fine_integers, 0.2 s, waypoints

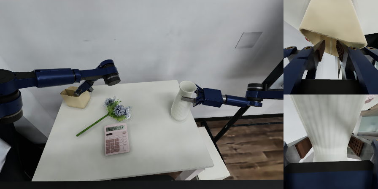R 494 -208 192, 23 97 1, -97 23 -1, 69. L 595 384 96, 14 71 -69, -98 20 0, 28. Base. Camera 23 -1 678, 69 -1 -73, -1 -100 0
49411,-20793,19155,-10386,12996,10355,6884,59532,38442,9569,-15407,18886,6595,2817,0,0,0

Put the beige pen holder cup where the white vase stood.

49339,-20805,18858,-10385,13067,10324,5867,59534,38642,9369,-15502,18849,6657,307,-40,34,-2
